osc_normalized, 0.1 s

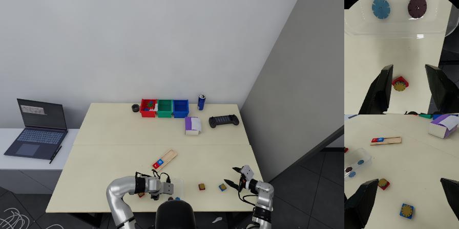R 289 -289 157, 60 68 -41, 71 -69 -11, 84. L 234 89 71, 4 -1 -100, -100 4 -4, 44. Camera -48 17 1029, 65 -2 -76, -3 -100 0

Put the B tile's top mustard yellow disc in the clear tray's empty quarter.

[0.000, 0.000, 0.000, 0.000, 0.000, 0.000, -1.00, 0.015, 0.077, -0.004, 0.000, 0.006, -0.007, -0.07]
